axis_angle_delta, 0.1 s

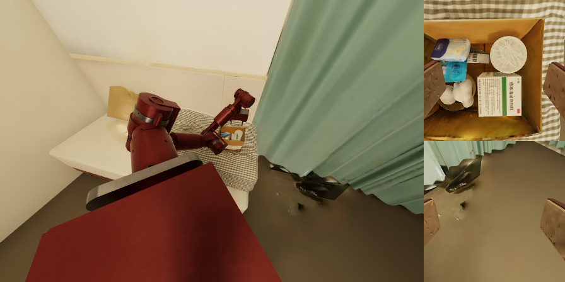R 603 -393 155, 80 2 -60, 3 -100 0, 74. L 537 609 232, 28 18 -94, 75 -65 9, 73. Base. Head 63 45. Camera 39 67 794, 32 60 -73, 89 -45 2

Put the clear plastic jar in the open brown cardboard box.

right position: 0.0 0.0 0.0; rotation: -0.40 0.89 -0.21 0.1
left position: -2.0 -0.2 3.1; rotation: -0.13 0.98 -0.11 4.1; gripper: 7.4
base: 0.0 0.0 0.0
